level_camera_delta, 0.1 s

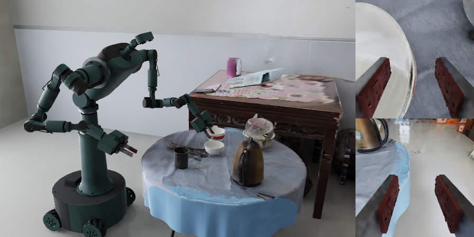R -211 683 1409, 87 35 -34, -36 -1 -93, 31. L 208 815 1929, 55 82 -18, -57 20 -80, 38. Camera 880, 0 34 94, 100 0 0

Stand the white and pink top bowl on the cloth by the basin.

R499502500500500501498 L500497499499500500501
